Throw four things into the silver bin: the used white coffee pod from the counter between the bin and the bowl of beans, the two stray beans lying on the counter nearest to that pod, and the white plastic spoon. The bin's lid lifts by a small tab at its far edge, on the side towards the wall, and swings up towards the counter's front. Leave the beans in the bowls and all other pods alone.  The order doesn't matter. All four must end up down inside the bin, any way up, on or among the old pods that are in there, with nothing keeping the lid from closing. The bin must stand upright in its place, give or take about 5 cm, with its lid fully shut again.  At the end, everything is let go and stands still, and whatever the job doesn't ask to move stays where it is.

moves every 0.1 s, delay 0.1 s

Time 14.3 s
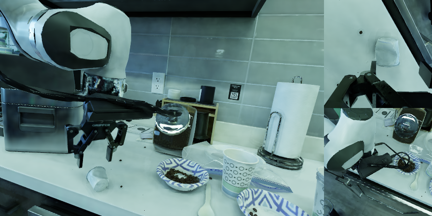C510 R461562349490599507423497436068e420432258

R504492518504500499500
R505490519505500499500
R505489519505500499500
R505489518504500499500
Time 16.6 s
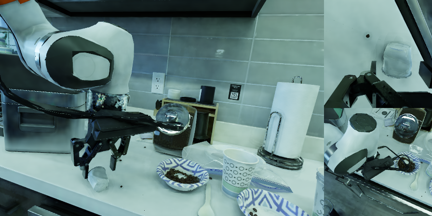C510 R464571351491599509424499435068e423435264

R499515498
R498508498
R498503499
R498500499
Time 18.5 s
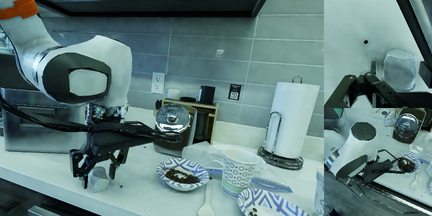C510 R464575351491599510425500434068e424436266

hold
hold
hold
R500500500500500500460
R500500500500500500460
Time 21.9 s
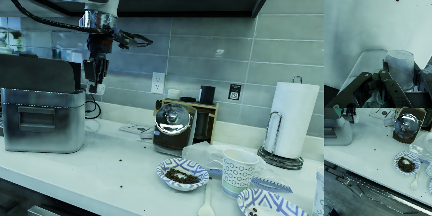C510 R443516392491599512509513401036e418435267

R449477535501453488490
R443488521501453486490
R440493511502453485490
R439496505503453484490
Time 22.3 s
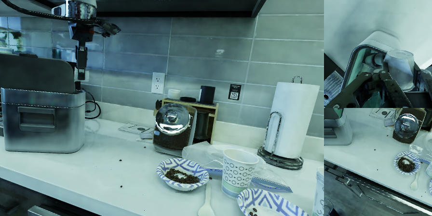C510 R424511400497599512556512418036e415437272

R438497502504453484490
R447514501504457485490
R454529502504462486490
R477545505503475490490
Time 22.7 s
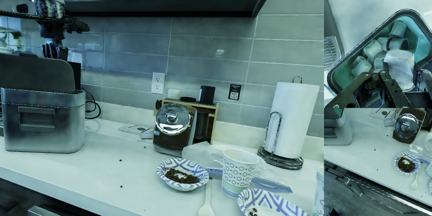C510 R402513402502599516588506453036e411437272

R495555508502486493490
R508554511501494496490
R512550514501498497490
R511538514
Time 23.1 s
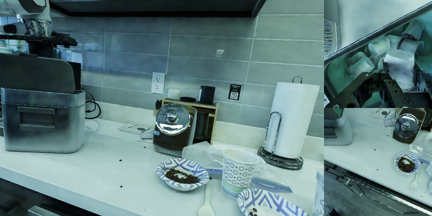C510 R399529403504598517593502464036e410438275

R510528513
R508515510
R507506508502501498490
R506500507502501497490
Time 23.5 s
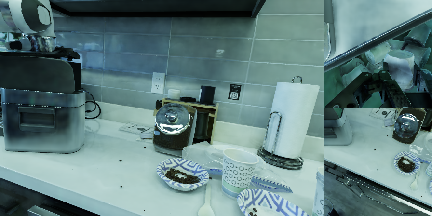C510 R400537404504598517594503465036e411441278

R506499506502501497490
R506499505501501497490
R506499505
R505499504
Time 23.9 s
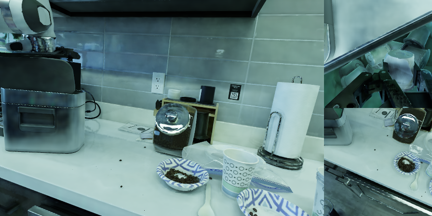C510 R401537405505598518594502466036e411441278

R503499504
R500499504
R499499503
R499500503
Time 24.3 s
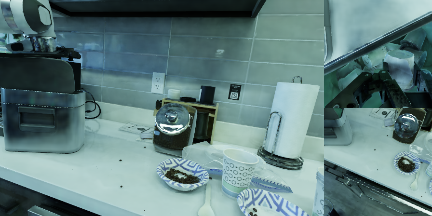C510 R402536405507598518593500464036e411441278

R499500502
hold
hold
hold
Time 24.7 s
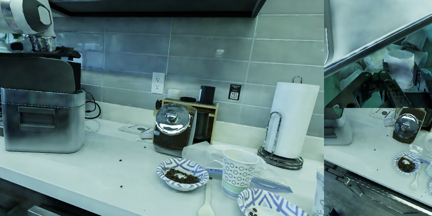C510 R402536406506598519593501464036e411441278

hold
hold
hold
hold
R500500498500500500515
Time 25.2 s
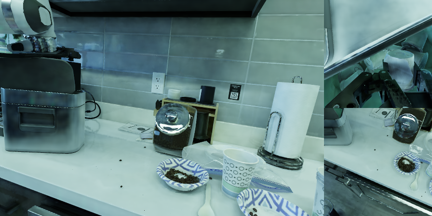C510 R402536406506598519593501464036e411441279

R500500498500500500515
R500500498500500500515
R500500498500500500508
R500488496
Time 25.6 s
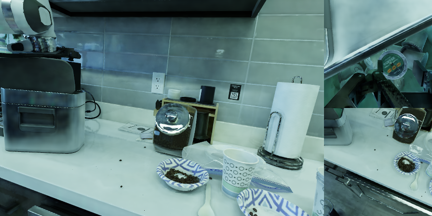C510 R402536406506598519593501464051e411441279

R499476494
R499452489500501500500
R499431484499502501500
R520433486500515506500
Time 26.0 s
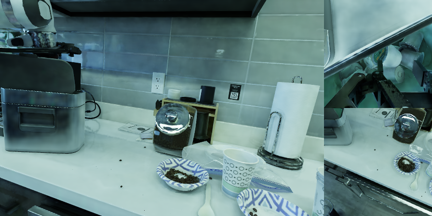C510 R403528406508598519593500463050e411439276

R542444489500527511500
R565468495501538515500
R578489501500543517500
R579503504500546518500
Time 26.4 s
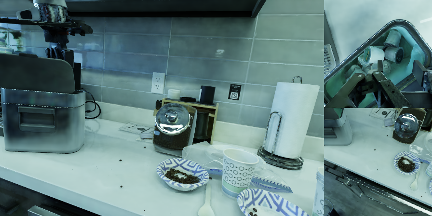C510 R419513403504598519576509436050e413437272

R575509506500547518500
R566518504499548517500
R560525500499548516500
R551539493497548514500
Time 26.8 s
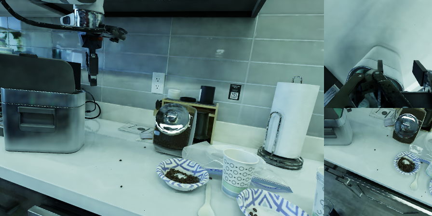C510 R443517402499598518534517408050e419439274

R545549487496549513500
R540560481496549512500
R537568476495550511500
R534572474495548510500
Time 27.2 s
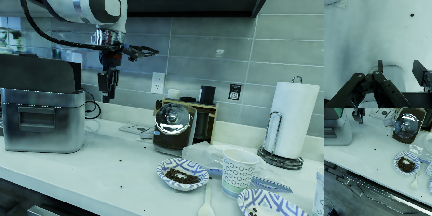C510 R457533396496599512484511402050e423442277

R532572474495546509500
R525568481496538507500
R519565486497532505500
R512556493499523504500
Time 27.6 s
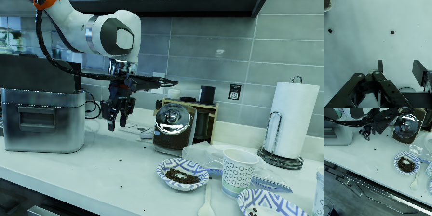C510 R466554388494600506445502416050e427446281

R508549498500518503500
R505537501501512502500
R503528502501509502500
R502516503502506501500
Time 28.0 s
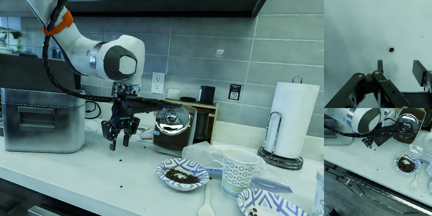C510 R468568387493600504434499425050e429450285

R501508504503504501500
R501502504503503501500
R501500504503502501500
R501500503503502501500
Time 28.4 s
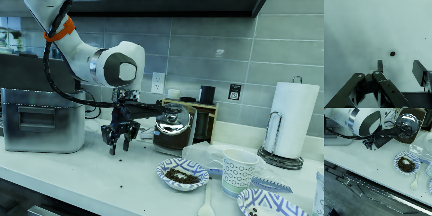C510 R468570387493600505433499426050e430452286

R501500503503502501500
hold
hold
R500502498
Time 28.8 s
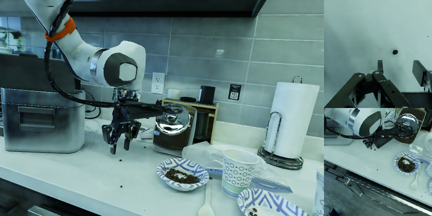C510 R468569388492599507431500427050e430452286

R499501498
hold
hold
hold
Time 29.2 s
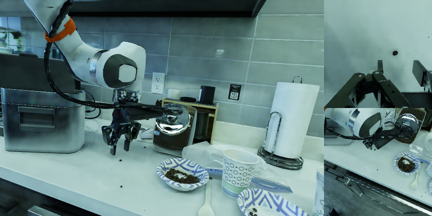C510 R468570388492599507431500427050e430452286

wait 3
R502505497500499500472
R504512496500500500472
R504515496500500500475
R504517497500500500485
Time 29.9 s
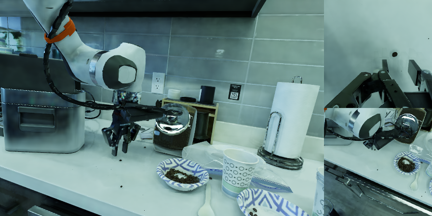C510 R468572387492599507432500427028e430452286

R504515499500500500494
R503513501
R503510502
R503508502
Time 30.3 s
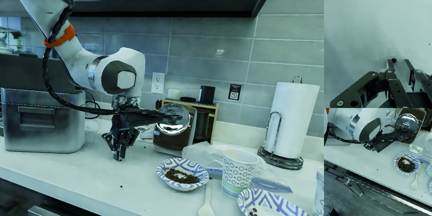C510 R468575386493599507432500427021e430452286

R503507502
R503507502
R503507502
R503507503
R503507503
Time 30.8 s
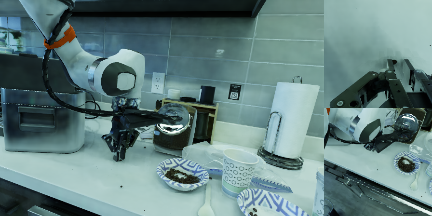C510 R469575386493599507432500427021e430453287

R503507503
R503507503
R503506503
R503505503
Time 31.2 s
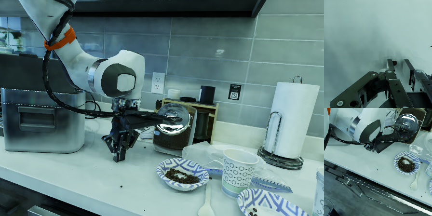C510 R469576386493599507432500427021e431453287

R502503503
R502503503
R501503503
R501503502
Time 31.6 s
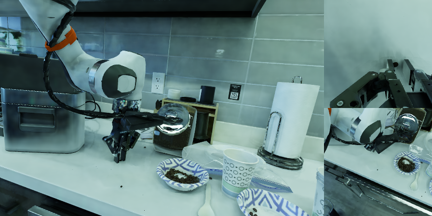C510 R469576386493599507431500427022e431453287

R500503502
R499503501
R499503500
R499503500
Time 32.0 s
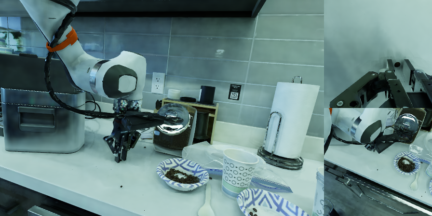C510 R470576387493599508431501427022e431454287

R499503500
R499503500
R499503500
R499503500
R499503499
R499503499499500500478
R499503499499500500478
R499503499499500500482
R499500497499500500491
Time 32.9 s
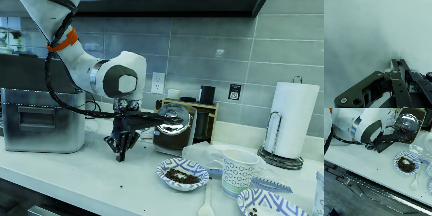C510 R469576387493599508432500427007e431454287

R499500497499500500493
R499500497499500500493
R499500497499500500493
R499500497
R499500497
R499500497
R499500497
R499500497
R499500497
R498489497
R498478497500499500493
R494455498501492499493
R490433501504486499493
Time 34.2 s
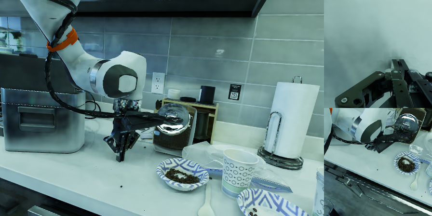C510 R469576387492599507433500426007e431452286

R482413508506475497493
R475402513508468495493
R470402517508462493493
R466406520508460492493
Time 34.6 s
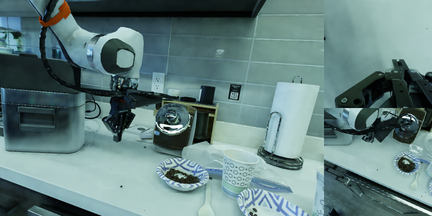C510 R462554392492599511456507410007e427447281

R466410522508458491493
R467414523508458491493
R464421521507457490493
R461427518506455489493
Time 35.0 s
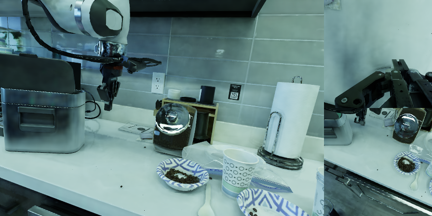C510 R451530401493598516498516401007e423442277

R454440512505454488493
R448451507504454487493
R442465499502454486493
R439474494501454484493
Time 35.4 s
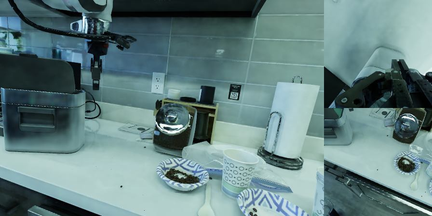C510 R435517405495598518545518413007e419440275

R437481489501455484493
R436485486500455483493
R443500485500459484493
R450513487501462485493
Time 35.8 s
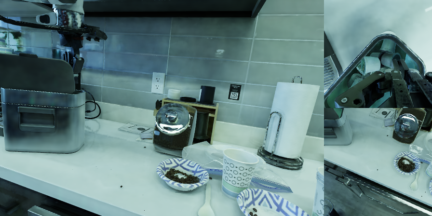C510 R415516405501599516581509442007e414439275

R470528493501474489493
R488538499502484492493
R501539504503492495493
R505536507503496497493
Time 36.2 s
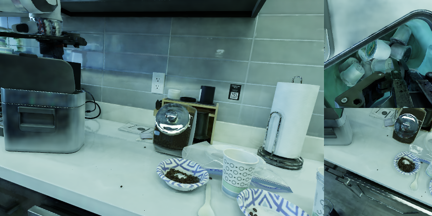C510 R407528404505599515592501461007e412439276

R505527508504498498493
R504517507504499499493
R502505505504499499493
R502496504504499498493
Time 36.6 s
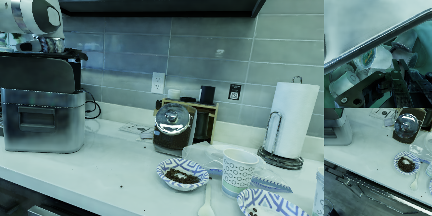C510 R408538405505599515593501462007e413442279

R501491503504499498493
R501489502504499498493
R501489502504499498493
R501489502503499498493
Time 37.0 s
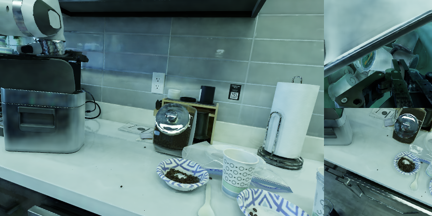C510 R408538406505599516593502463007e413442280

R501490500503500498493
R501492498
R501494497
R500497496
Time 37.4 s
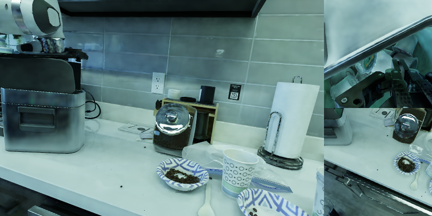C510 R408536407506598518593501463007e413441279

R500500497
R500502498
R500502500
hold
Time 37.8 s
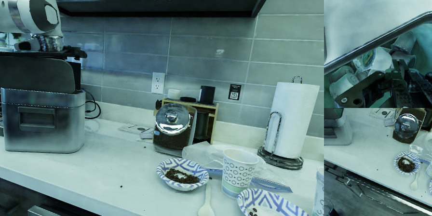C510 R408535405507598518593501463007e413440278

hold
hold
hold
hold
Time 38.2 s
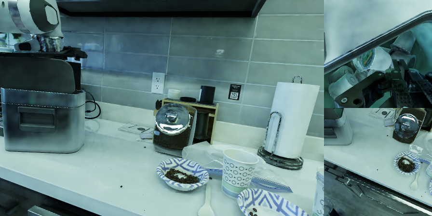C510 R408536405507598518593501463007e413440278

hold
R500500501500500500515
R500500501500500500515
R500500501500500500514
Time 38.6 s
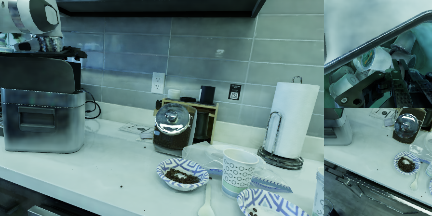C510 R408536405507598518593501463017e413440278

R500500501500500500505
hold
hold
hold
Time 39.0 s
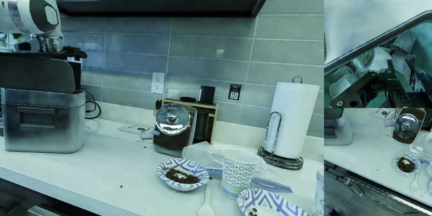C510 R408536405507598518593501463022e413440278

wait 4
R499489499
R498478497
R498456492
R497437485
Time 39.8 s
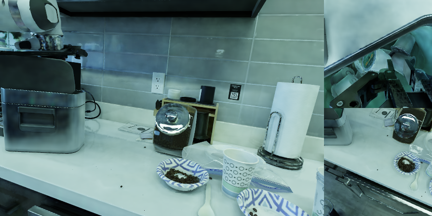C510 R408532407507598520593501462022e412440276

R519436484498508505500
R541443486498515509500
R566466492498523513500
R581487499498527515500
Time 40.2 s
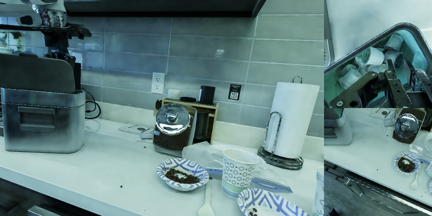C510 R417513405506598521587505452022e413437272

R583506496498530516500
R579517492497530517500
R566529476496528515500
R555535462494526513500
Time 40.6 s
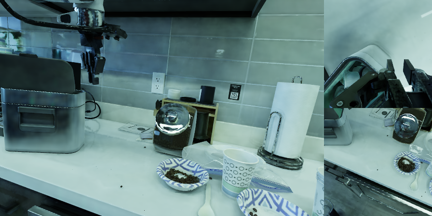C510 R445516402499598519567515427022e419438271

R541541448493523510500
R532545437493521509500
R526545430493519507500
R525544425494519506500
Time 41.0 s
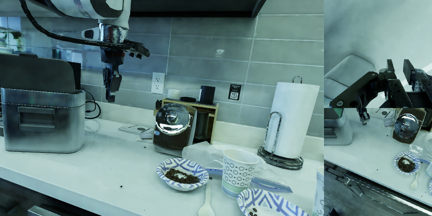C510 R460530387495599512548513413022e423437269

R526542422494519506500
R526542421494519506500
R524544427494519505500
R522546434495518504500
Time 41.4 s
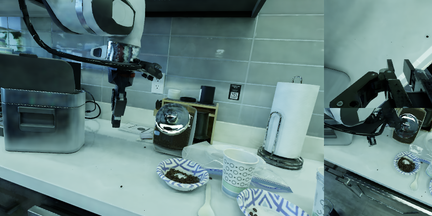C510 R471544366492600504530507405022e425435265

R515548450496515503500
R509550463496513503500
R504546478497510503500
R502545488497507502500
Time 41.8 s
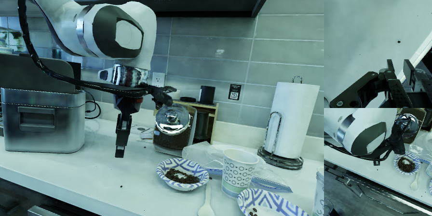C510 R476558353491600500517502401022e427436264

R501537495498505502500
R501530497499504501500
R501519498
R501509498
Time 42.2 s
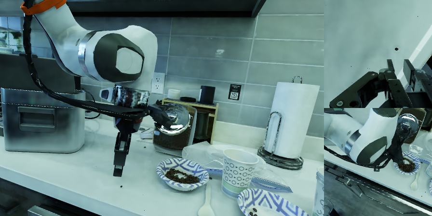C510 R476569353490599499512500401022e430438268

R501503498
R501501498
R501500498
R501500497
R501500498
R500500498
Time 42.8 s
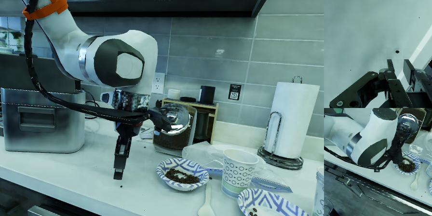C510 R477569353490599499512500401022e430439268

hold
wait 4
R502507498
R506514498
R506518498
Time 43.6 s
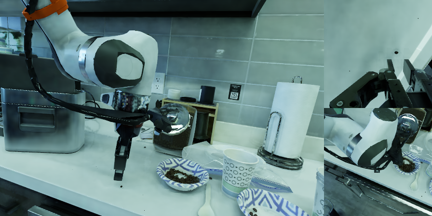C510 R477570352490599499511500401022e431439268

R506521500
R504518501
R502513503
R502509503
